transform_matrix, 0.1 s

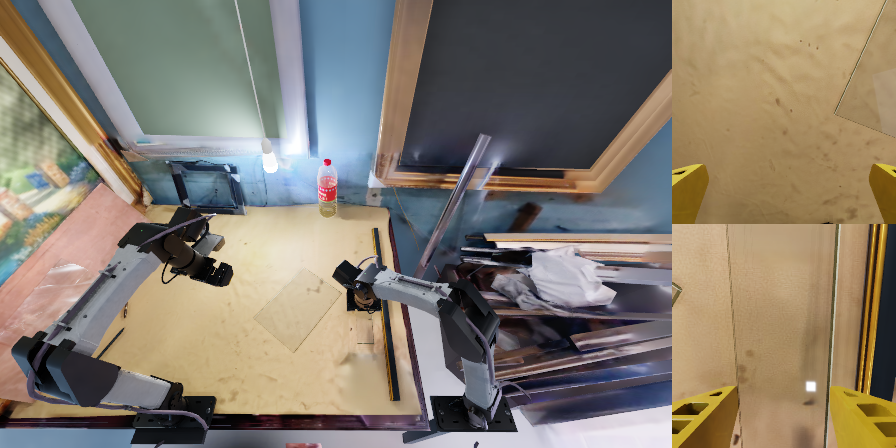R 291 -119 50, 24 -6 -97, 0 -100 6, 52. L 293 329 230, 25 -5 -97, -26 -97 -2, 94. Camera -108 -27 888, 67 0 -74, 0 -100 0
right matrix: 0.970 0.002 0.243 0.291 0.017 -0.998 -0.061 -0.119 0.243 0.063 -0.968 0.050; gripper: 0.052
left matrix: 0.933 -0.258 0.250 0.293 -0.254 -0.966 -0.049 0.329 0.255 -0.018 -0.967 0.230; gripper: 0.094

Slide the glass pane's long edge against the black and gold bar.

right matrix: 0.951 0.003 0.309 0.335 0.003 -1.000 -0.002 -0.109 0.309 0.003 -0.951 0.086; gripper: 0.047
left matrix: 0.937 -0.301 0.178 0.301 -0.297 -0.954 -0.050 0.297 0.184 -0.006 -0.983 0.200
